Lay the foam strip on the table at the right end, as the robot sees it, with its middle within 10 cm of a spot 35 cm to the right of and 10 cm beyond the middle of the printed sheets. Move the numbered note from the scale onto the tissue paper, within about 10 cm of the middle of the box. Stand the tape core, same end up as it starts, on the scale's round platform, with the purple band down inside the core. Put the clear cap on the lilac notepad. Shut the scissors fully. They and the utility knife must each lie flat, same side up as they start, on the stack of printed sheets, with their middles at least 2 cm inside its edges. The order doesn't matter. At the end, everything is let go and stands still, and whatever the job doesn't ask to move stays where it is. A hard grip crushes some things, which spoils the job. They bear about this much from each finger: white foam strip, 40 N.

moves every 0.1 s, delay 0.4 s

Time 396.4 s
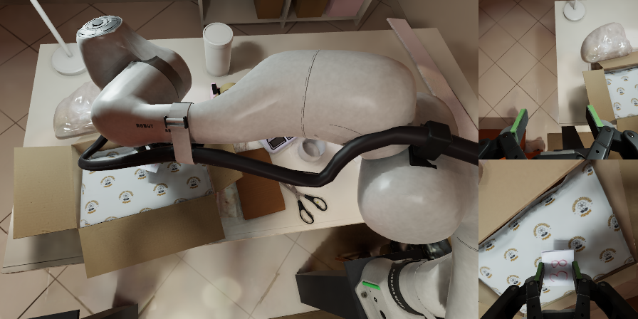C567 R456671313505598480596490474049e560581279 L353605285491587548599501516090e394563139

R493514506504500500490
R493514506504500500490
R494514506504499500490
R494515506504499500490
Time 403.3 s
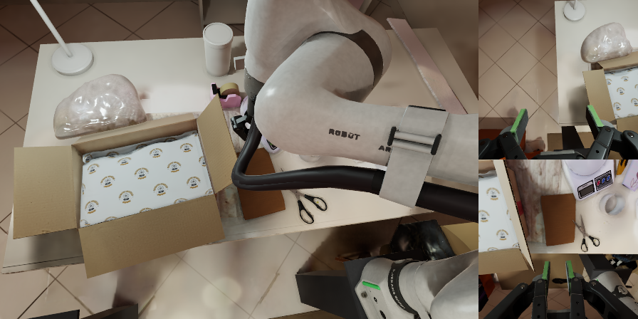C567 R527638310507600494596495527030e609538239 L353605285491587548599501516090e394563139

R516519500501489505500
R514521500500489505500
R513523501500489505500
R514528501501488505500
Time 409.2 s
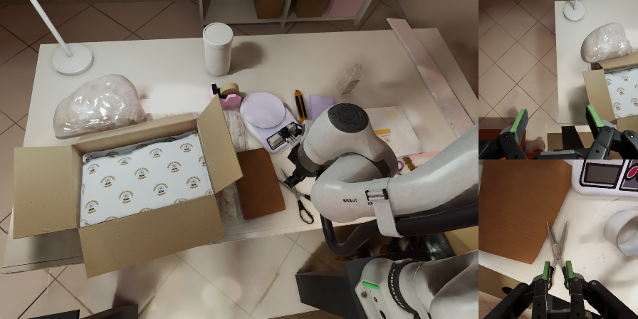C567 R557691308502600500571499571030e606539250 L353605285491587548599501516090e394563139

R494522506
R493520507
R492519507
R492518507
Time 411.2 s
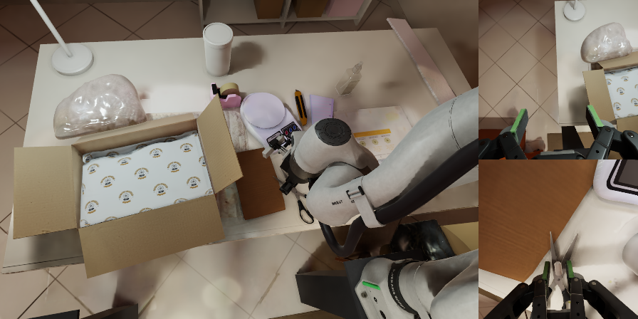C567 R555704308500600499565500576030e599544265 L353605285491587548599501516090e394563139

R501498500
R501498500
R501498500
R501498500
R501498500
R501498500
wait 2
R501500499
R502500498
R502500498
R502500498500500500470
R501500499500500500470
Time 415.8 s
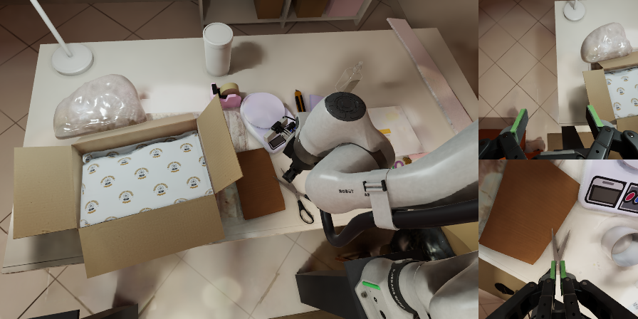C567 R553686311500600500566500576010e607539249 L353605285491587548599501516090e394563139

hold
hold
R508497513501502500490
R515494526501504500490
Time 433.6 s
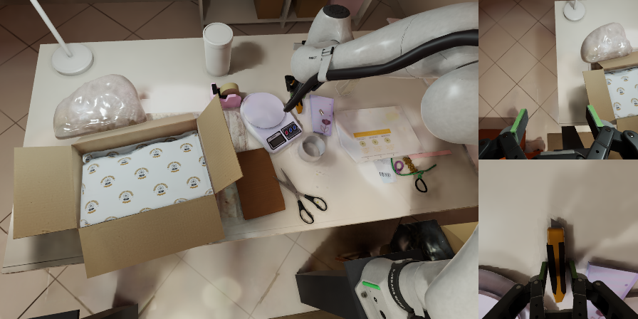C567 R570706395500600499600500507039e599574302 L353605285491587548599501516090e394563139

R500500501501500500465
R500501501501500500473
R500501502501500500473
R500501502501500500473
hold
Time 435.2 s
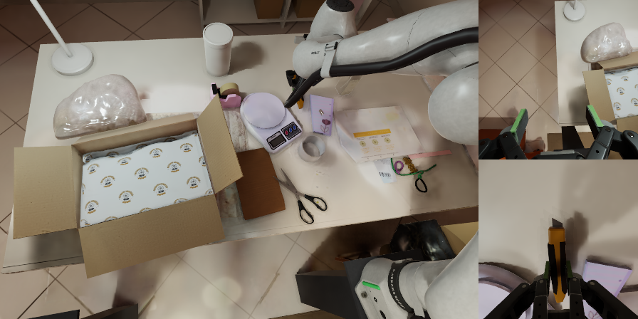C567 R569693398498600503600501507027e600569298 L353605285491587548599501516090e394563139

R503501492496500498490
R502500494497500498490
R502498497
R501497499
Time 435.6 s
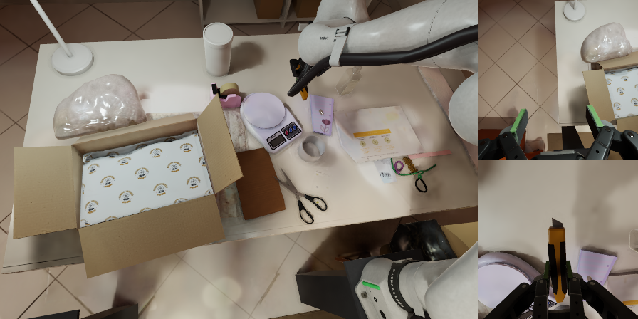C567 R569688397498600503600501507027e601565296 L353605285491587548599501516090e394563139

R501497501
R500497502
R500497502
R500499502
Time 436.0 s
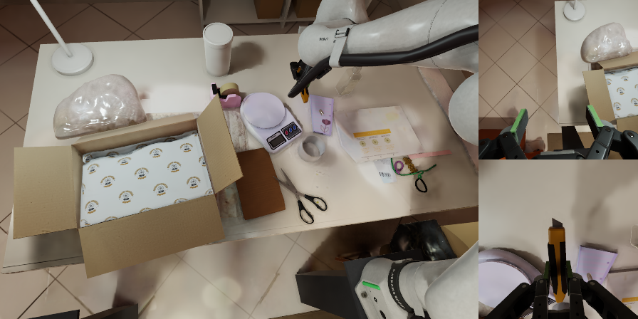C567 R570689395499600500600501507027e601565296 L353605285491587548599501516090e394563139

hold
hold
hold
hold
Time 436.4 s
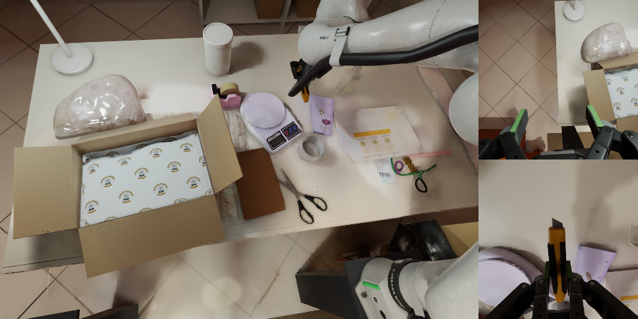C567 R570688396500600500600500508027e601565296 L353605285491587548599501516090e394563139

R512502492
R524503483
R525502483
R532501479
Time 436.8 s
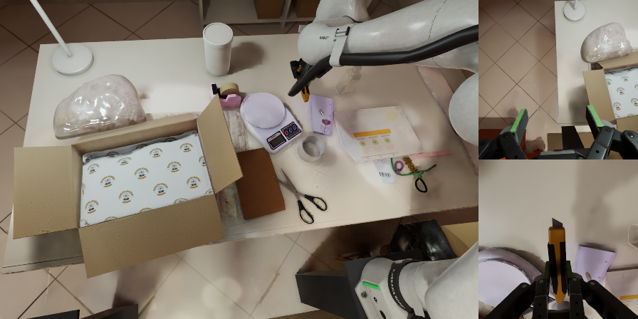C567 R570688396500600500600500507027e601565295 L353605285491587548599501516090e394563139

R536500477
R540501473503498502490
R544501470503498502490
R545501468503497502490
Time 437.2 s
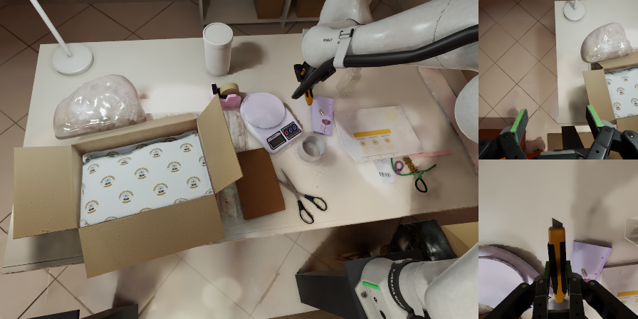C567 R575689392501600498600499505027e603563294 L353605285491587548599501516090e394563139

R544500467503497502490
R542500467503497502490
R542500467503498502490
R541500468503498502490
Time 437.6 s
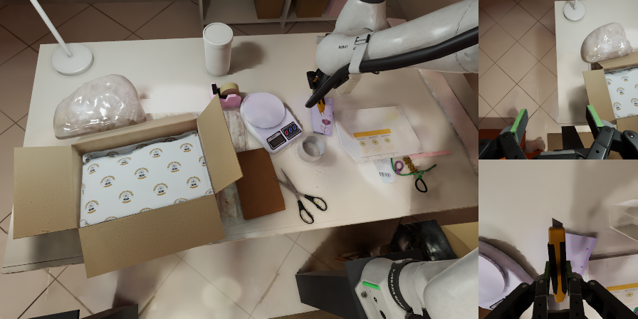C567 R588690384501600497600499505027e607558290 L353605285491587548599501516090e394563139

R541500468503498502490
R541500468503498502490
R541500469503498502490
R540503469504498502490
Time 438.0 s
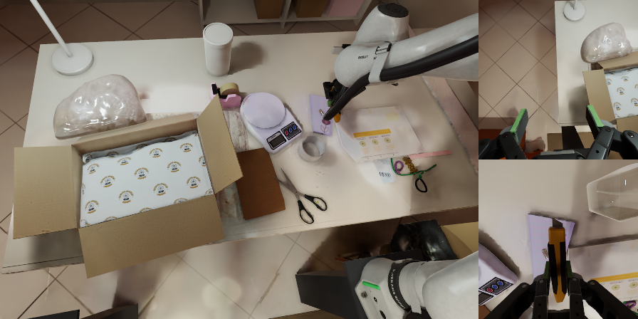C567 R599691376502600497600499505027e611554285 L353605285491587548599501516090e394563139

R538505471504498502490
R534507474504498502490
R527505480504498502490
R517509487504498502490
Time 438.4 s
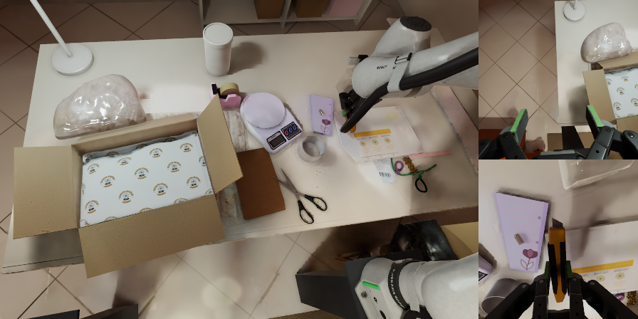C567 R611692368502600497600498505027e615550281 L353605285491587548599501516090e394563139

R509512493504498502490
R504514497503498502490
R503515499503498502490
R504516502503498502490
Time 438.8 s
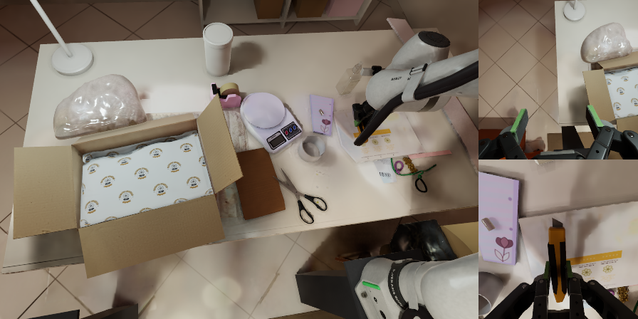C567 R620695361502600497600498505027e618549279 L353605285491587548599501516090e394563139

R504514503503499502490
R503514503503499502490
R503514504503499502490
R503515504504499502490
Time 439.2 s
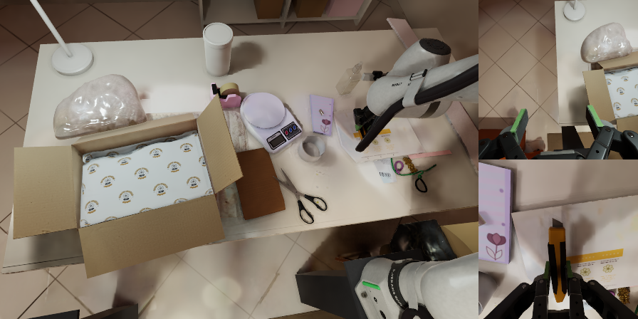C567 R621698359502600497600498506027e618549279 L353605285491587548599501516090e394563139

R503514504504499502490
R503512504503499502490
R503508504503499503490
R502506504503499503490
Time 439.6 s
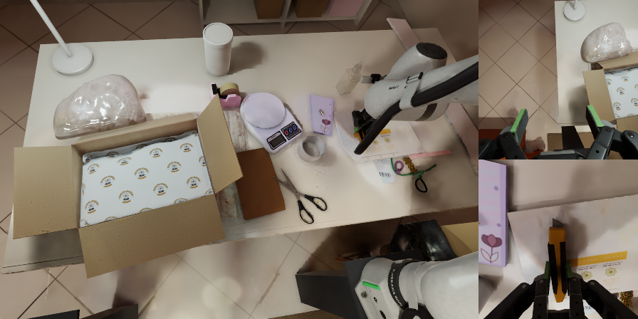C567 R621700359502600497600498506027e618550281 L353605285491587548599501516090e394563139

R502504505503499502490
R502504505503499502490
R501504503503499502490
R501504501
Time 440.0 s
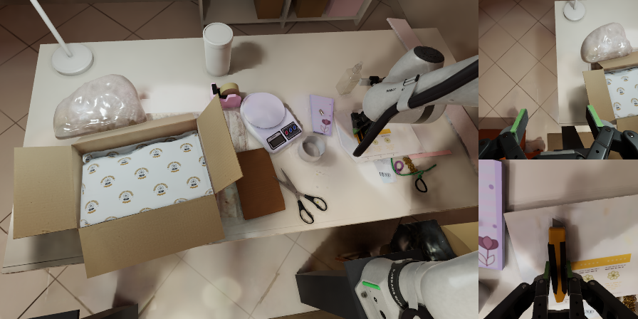C567 R621702359502600497600499506027e618551283 L353605285491587548599501516090e394563139

R500503500
hold
hold
hold
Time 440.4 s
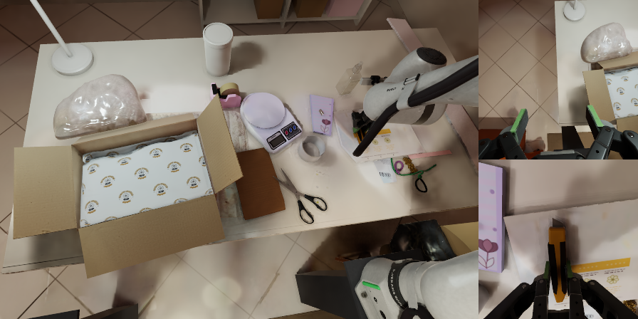C567 R622703360500600500600500507027e618551283 L353605285491587548599501516090e394563139

R500500499500500500515
R500500499499500500515
R500500499499500500515
R500500500499500500508
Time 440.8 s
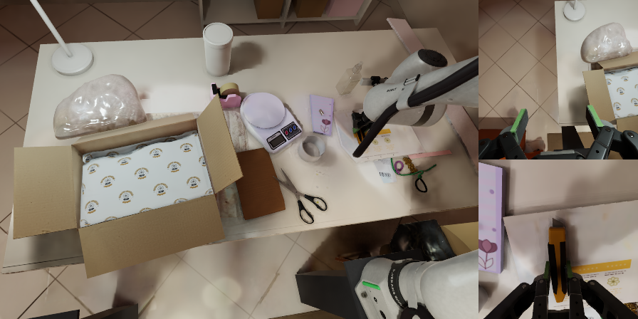C567 R622703360500600500600500507027e619552283 L353605285491587548599501516090e394563139

hold
hold
hold
hold
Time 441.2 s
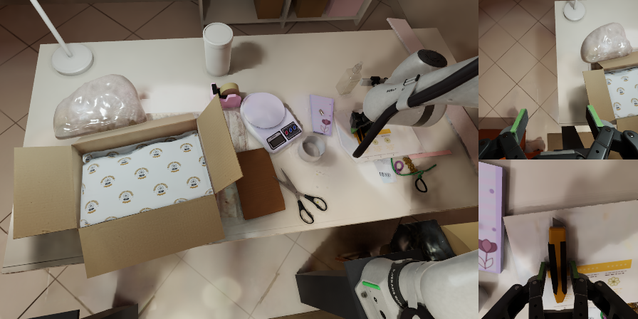C567 R621703360500600500600500507042e619552283 L353605285491587548599501516090e394563139

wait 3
R501483499
R502468498
R511462488500503500500
R521461477501505500500
R529465466501507499500
R533476457500508499500
R533484453500508499500
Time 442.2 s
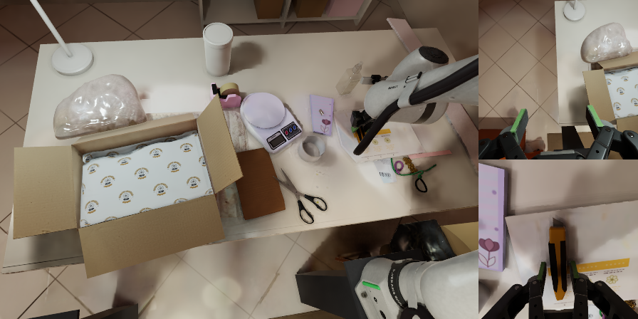C567 R622699361499600499600501507042e619550280 L353605285491587548599501516090e394563139

R533489453500508499500
R525492462501506499500
R525493464502506499500
R526493465503506499500
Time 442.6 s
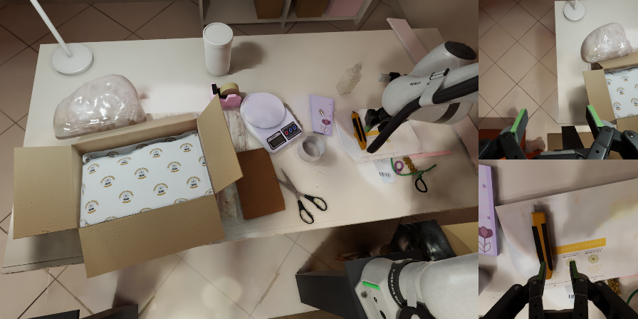C567 R631693353499600499600501499042e621545272 L353605285491587548599501516090e394563139

R527494465503506499500
R526494468503505499500
R522493473503504499500
R518494478504503498500
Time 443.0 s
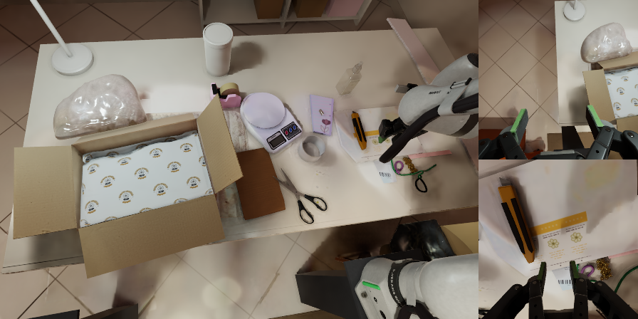C567 R640692341499600497599501490042e624542265 L353605285491587548599501516090e394563139

R514494482504503498500
R512495484504502498500
R510495486503501498500
R510495488503501498500
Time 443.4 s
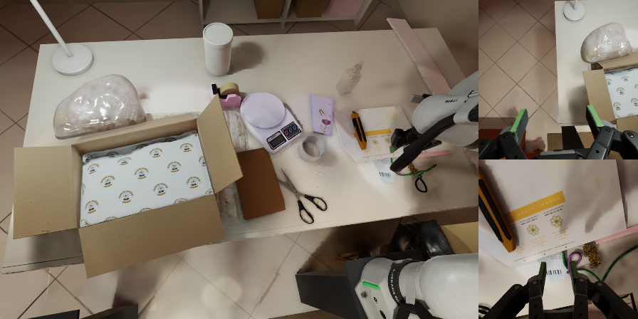C567 R647692334498600497599501484042e625541261 L353605285491587548599501516090e394563139

R509495489503500498500
R509495489503500498500
R510495489503500498500
R508495491503500498500
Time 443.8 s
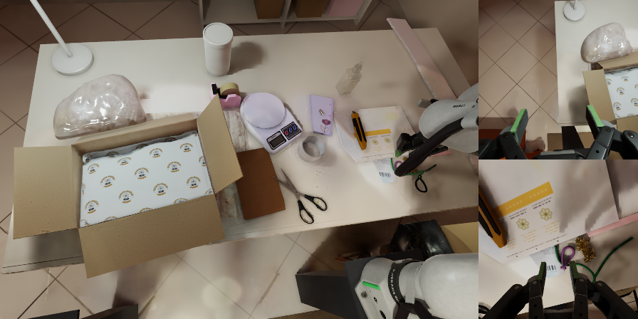C567 R649692331498600497598501482042e626540259 L353605285491587548599501516090e394563139

R506495493503499498500
R504496495503499498500
R503496496503499497500
R503496496503499497500
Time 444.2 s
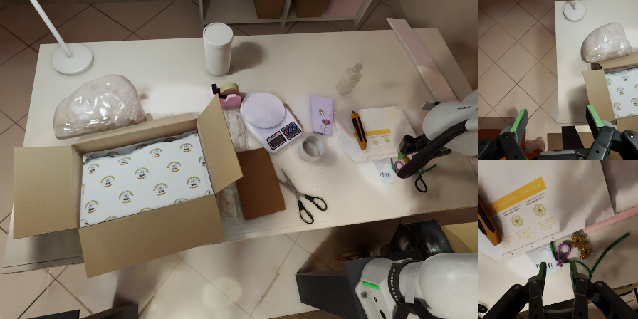C567 R651692329498600497598502480042e626540258 L353605285491587548599501516090e394563139

R503496497503499498500
R501496497503500498500
R500497498
R499498499
